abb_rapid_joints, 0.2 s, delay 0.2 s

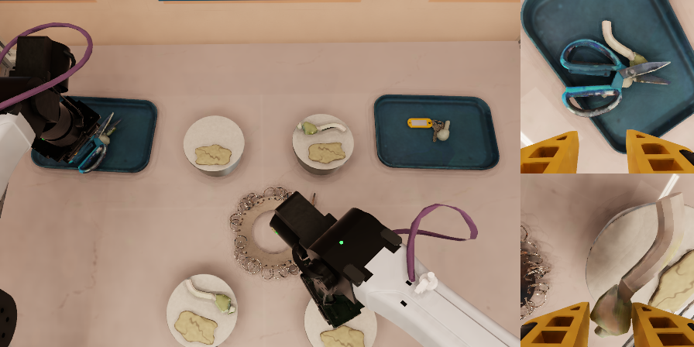R joints 42 100 78 -74 -2 104, 213 -105 104, -11 -4 -99, -88 -46 11, 25. L joints -1 122 110 -62 -10 -54, 481 324 121, 27 17 -95, 79 -59 12, 27. Camera 149 -6 773, 37 1 -93, 0 -100 -1
T_ROB_R: MoveAbsJ [42.2,100.3,78.3,-73.8,-2.1,104.4], vmax, fine, tool0;
T_ROB_R: g_MoveTo 24.7;
T_ROB_L: MoveAbsJ [-1.1,122.2,110.3,-61.6,-9.8,-54.0], vmax, fine, tool0;
T_ROB_L: g_MoveTo 27.0;

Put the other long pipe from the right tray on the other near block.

T_ROB_R: g_MoveTo 9.8;
T_ROB_L: MoveAbsJ [5.4,145.7,148.2,-76.5,-7.9,-51.4], vmax, fine, tool0;
T_ROB_L: g_MoveTo 32.2;
